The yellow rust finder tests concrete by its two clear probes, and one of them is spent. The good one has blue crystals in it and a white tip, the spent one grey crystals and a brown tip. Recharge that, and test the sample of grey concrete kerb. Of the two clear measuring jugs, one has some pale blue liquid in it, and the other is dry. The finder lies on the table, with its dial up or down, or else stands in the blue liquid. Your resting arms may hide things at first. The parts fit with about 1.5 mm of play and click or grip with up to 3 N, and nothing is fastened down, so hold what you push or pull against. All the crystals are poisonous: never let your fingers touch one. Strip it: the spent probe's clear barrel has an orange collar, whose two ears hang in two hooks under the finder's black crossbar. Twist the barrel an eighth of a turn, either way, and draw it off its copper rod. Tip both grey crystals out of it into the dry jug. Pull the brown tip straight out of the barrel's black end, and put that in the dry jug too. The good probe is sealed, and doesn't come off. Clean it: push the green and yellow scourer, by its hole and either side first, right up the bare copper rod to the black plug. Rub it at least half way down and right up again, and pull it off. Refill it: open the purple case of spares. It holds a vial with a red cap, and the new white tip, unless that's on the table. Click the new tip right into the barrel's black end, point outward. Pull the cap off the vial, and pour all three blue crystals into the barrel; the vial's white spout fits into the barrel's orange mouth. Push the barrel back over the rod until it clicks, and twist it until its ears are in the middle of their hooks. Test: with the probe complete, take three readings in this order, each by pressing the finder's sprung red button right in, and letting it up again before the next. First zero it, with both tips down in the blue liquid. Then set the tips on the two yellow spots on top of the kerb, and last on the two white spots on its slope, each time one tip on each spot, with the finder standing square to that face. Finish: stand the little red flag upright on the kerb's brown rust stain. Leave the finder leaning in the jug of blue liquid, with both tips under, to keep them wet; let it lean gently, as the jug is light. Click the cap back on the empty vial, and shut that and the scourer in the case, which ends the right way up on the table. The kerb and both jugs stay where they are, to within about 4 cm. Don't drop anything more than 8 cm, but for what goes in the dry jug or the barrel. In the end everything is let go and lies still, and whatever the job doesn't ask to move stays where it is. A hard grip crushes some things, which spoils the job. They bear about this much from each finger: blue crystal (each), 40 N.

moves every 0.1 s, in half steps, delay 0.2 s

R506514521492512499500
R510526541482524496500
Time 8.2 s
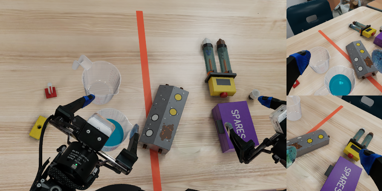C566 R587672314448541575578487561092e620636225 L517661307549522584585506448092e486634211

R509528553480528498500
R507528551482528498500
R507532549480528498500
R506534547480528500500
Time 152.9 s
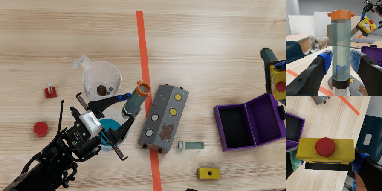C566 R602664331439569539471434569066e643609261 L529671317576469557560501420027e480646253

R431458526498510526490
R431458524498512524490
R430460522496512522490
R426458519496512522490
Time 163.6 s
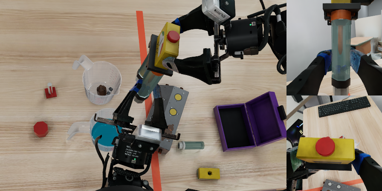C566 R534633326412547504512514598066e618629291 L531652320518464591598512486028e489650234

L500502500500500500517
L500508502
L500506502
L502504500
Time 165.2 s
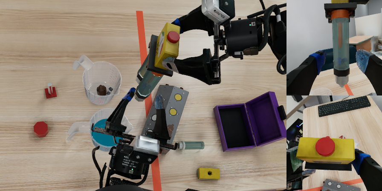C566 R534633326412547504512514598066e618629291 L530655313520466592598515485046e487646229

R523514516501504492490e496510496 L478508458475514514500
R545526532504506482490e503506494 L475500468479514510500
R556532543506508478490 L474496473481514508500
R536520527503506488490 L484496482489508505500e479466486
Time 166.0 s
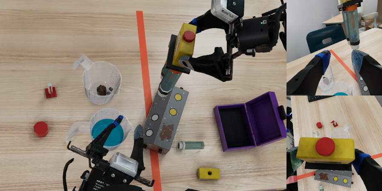C566 R546637327424564512520505598066e621628288 L518657301540500592590518461006e470623223

R462488432506488505490 L458488496480512504500
R476494458504492502490 L478490496488510503500
R467510467504492502490e478524500 L484494502486512503500
R453526467502494502490e466536499 L469494509480508500500
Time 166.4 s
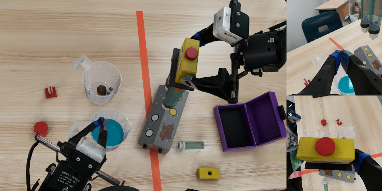C566 R542633317422562510514502599066e622628287 L511655301545511589587516454000e462610227

R442530454499490506490 L463490513478512502500e539504409
R463518470500492504490 L461490510488502503500e537514425
R464528481 L470490523492500503500
R455542488 L479500528482504502500
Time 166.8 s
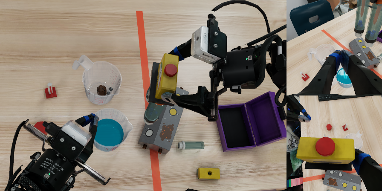C566 R532639311420559507510501600066e616634287 L505655303550525583584508447000e464607223

R448552479498496502490 L479494534484506502500e497514508
R465538485 L488496525490504503500e502522500
R472530493 L499498528494502501500
R474528500 L512502527492502501500
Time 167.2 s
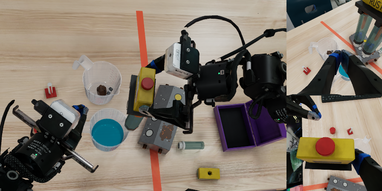C566 R525646309419558505509503600066e612638287 L502656307552535578582503443000e464608223

R474530496 L518508524492504501500
R480528494 L516506520494502499500e494516522
R484520495 L513506515494502501500e497518514
R486514497 L508500517
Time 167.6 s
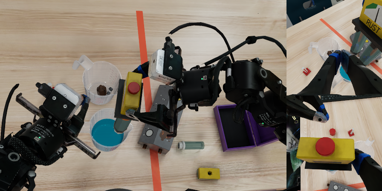C566 R520651309419558506509502600066e609640286 L504658311553541575582500443000e462609227

R488514497 L509500513498502500500
R490514497 L507502511496502500500
R490514497 L507502511496502500500
R488512497 L507504511
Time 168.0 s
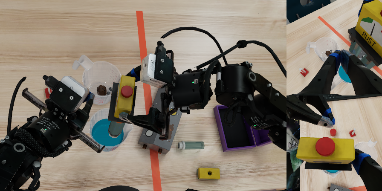C566 R518654309419558506509502600066e607641286 L506658314553542574582498442000e461610231

R492510495 L505502507
R494504495 L504500504
R498502498
hold
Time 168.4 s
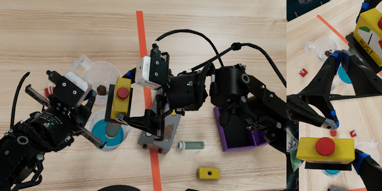C566 R517656309419558506509502600066e606642285 L507660315553544572581497442000e460608234

hold
hold
hold
hold
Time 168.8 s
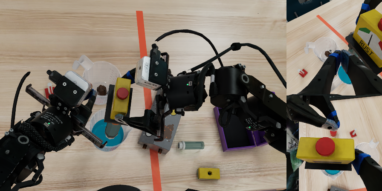C566 R517656309419558506509502600066e606642285 L507659315553544572581497442000e460608234

Le508524481
Le519548466
Le526562460
Le532564463
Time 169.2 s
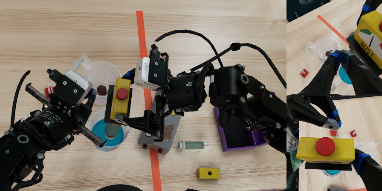C566 R517656309419558506509502600066e606642285 L506659315553544573581497442000e461612232

Le537570465
Le545578468
Le553580473
Le550572481
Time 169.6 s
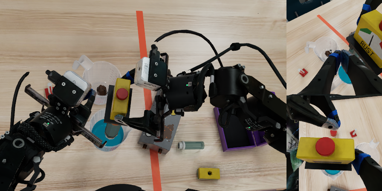C566 R517656309419558506509502600066e606642285 L506659315553544573582497442000e466621226

hold
hold
L502504496
L500504496
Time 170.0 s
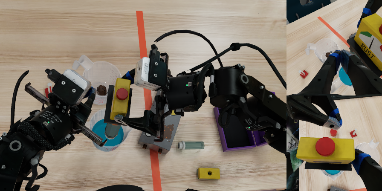C566 R517656309419558506509502600066e606642285 L506659315553543573582497442000e471629224

hold
hold
hold
hold
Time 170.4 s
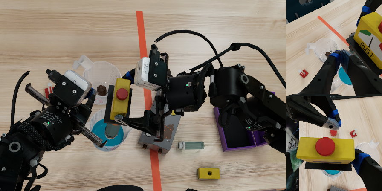C566 R517656309419558506509502600066e606642285 L506659315553543573582497442000e472630223

hold
hold
R498514500
R496528500
R498554500
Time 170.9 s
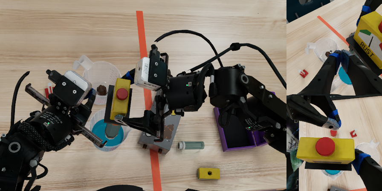C566 R517656309419558506509501600066e606643285 L506659315553543573581497442000e472630223

R500570502 Le485482507
R502578500 L523502492498500500500e490486501
R504578502 L546506482
R502548500 L544504482
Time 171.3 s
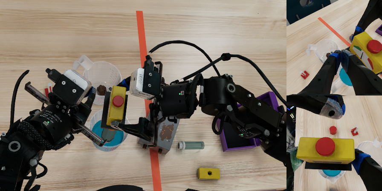C566 R516668309419558506508500600066e606644282 L507658316552543574582499443000e472630223

R502518500 L542504484498500498500
L544506484
R500496504 L542502484
R500498504 L525512490
